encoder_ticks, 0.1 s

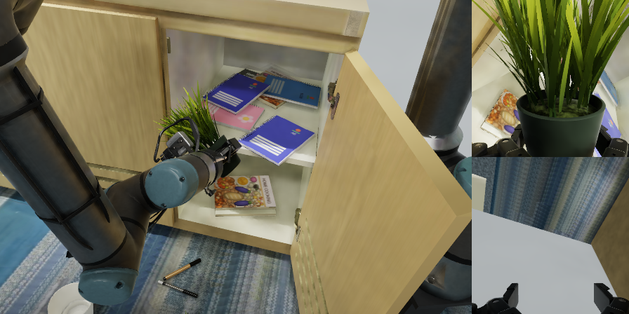R joints 15 -99 91 -91 -64 -71, 364 -852 870, 47 -2 -88, 2 100 -1, 88. L joints -5 -51 127 -197 -35 72, 308 -76 481, 79 -36 -49, 12 -70 70, 80. Camera -326 -4 1006, 77 -13 -63, -11 -99 6
2223,920,3081,1010,1323,1240,88,1993,1466,3496,-191,1649,2867,80

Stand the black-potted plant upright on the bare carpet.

2223,920,3081,1010,1323,1240,88,1946,1515,3569,32,1789,2592,39
